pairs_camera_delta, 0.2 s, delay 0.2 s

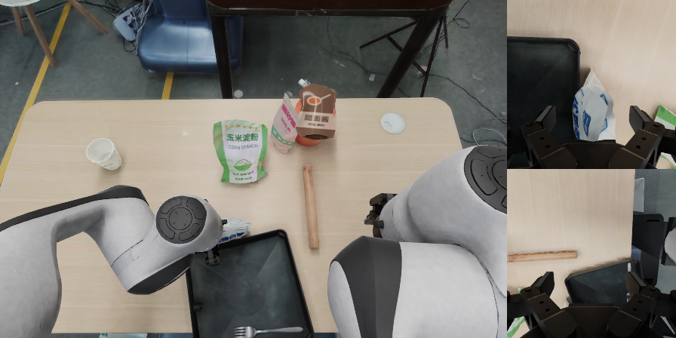R 208 137 551, 2 40 92, -4 92 -39, 85. L -102 156 765, 0 26 97, -24 -94 25, 85. Camera 882, -1 -39 -92

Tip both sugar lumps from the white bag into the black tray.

L: position x=+1 y=+0 z=-1 rotation rx=-0.2 ry=+0.2 rz=-0.3
